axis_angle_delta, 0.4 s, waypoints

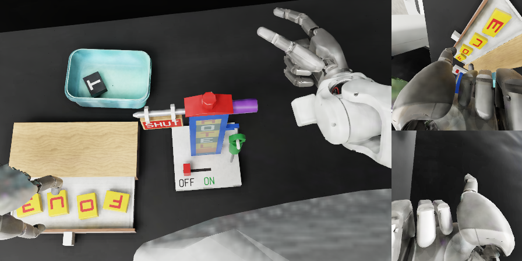R 573 -141 182, 55 84 -5, -64 46 61, 95, tips -62 -45 198, -63 -160 196, -24 -79 96, -4 -83 91, 16 -88 80. L 339 297 105, -11 -18 -98, 91 -41 -3, 53, tips -50 64 199, -49 127 200, -25 76 99, -5 79 94, 14 82 84. Camera 191 54 871, 31 -5 -95, -17 -99 0

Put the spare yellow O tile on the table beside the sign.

left position: 0.2 -3.2 -2.7; rotation: 0.27 0.00 0.96 28.0; gripper: 5.6; thumb: 0.0 0.0 0.0; index: 0.0 0.0 0.0
